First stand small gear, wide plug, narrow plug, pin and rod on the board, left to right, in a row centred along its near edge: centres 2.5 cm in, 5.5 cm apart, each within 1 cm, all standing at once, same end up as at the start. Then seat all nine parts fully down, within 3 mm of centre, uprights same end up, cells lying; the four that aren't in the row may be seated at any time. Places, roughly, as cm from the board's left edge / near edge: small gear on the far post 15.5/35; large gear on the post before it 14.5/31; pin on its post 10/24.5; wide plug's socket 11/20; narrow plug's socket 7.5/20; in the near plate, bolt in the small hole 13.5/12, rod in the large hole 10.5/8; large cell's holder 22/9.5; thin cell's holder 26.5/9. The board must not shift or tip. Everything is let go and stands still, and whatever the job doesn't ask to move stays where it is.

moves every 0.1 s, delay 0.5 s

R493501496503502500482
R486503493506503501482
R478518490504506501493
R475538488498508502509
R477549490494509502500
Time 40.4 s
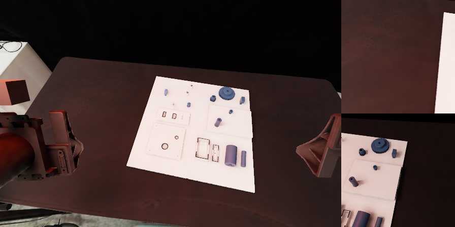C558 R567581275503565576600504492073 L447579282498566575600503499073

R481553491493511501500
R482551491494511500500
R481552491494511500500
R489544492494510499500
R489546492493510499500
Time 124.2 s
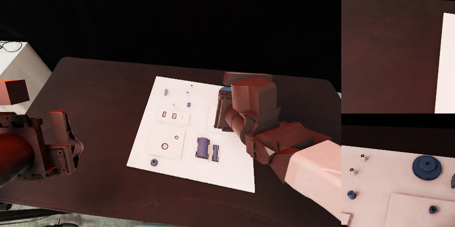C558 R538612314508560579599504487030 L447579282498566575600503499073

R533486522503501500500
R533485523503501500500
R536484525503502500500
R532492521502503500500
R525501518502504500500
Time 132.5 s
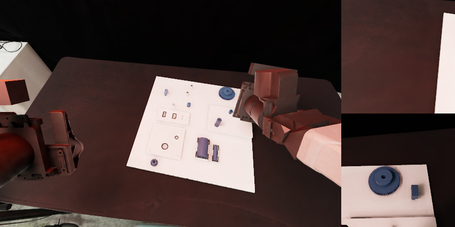C558 R551615321520562576596504472030 L447579282498566575600503499073

hold
R499497500
R500496500
R499497500
R499496500
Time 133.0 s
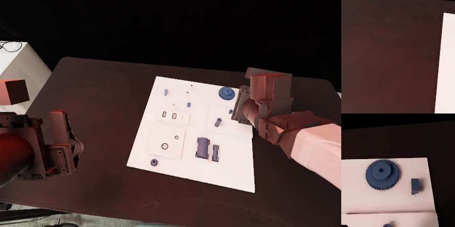C558 R551619320520563575596503472030 L447579282498566575600503499073

R499496500
R499497500
R499496500
R499496500
R500496500
R499496500
R499496500
R500497500
R499496500
R499496500
R499496500
R499496500
R499496500
R500496500
R500496500
R500496500
R500496500
R500496500
R500496500
R507491513
R514485525503499500500
R517481534504499500500
R523484540504498500500
R528491541503498500500
R529497543502497499500
R521499531500496499500
R519501531500496499500
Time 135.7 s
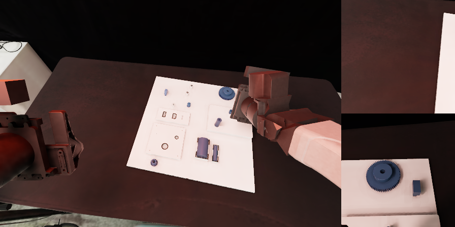C558 R552617324520562576596504472030 L447579282498566575600503499073

R518501533501496499500
R516499529502496500500
R511510515500498500500
R504515506499498500500
R500517504498498500500
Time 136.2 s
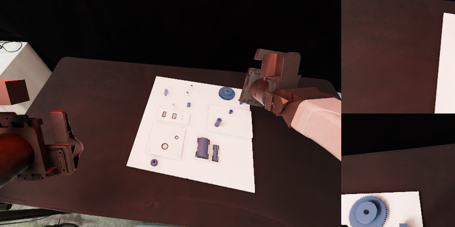C558 R561617337521562576596504471030 L447579282498566575600503499073

R500520501
R500522500497499500500
R501520499497500500500
R500520499497500500500
R499520499
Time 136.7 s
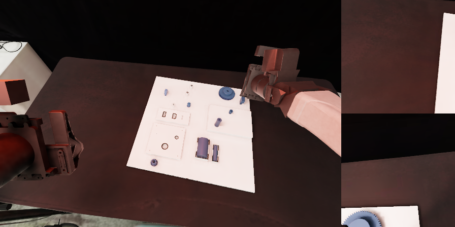C558 R563619343521561577596504471030 L447579282498566575600503499073

R498521499
R498522498497499500500
R497522498496500500500
R498519499497500500500
R498515499
